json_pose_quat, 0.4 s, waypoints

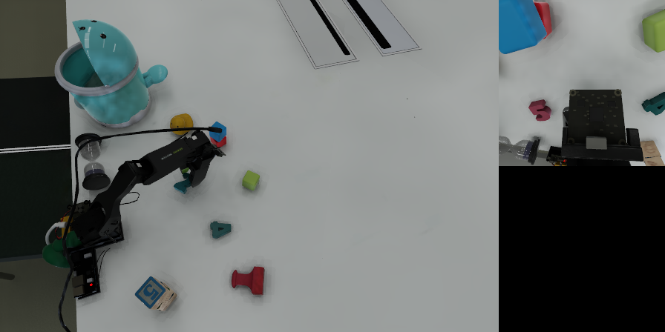R 149 52 33, -31 -9 -95, 34 -94 -2, 25. Camera 148 -200 523, 21 43 -88, 94 -34 6
{"arm": {"position": [0.149, 0.052, 0.033], "rotation": [0.019, 0.972, 0.170, -0.164], "gripper": 0.025}}

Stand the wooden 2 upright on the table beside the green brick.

{"arm": {"position": [0.153, 0.051, 0.039], "rotation": [0.015, 0.977, 0.170, -0.132], "gripper": 0.000}}
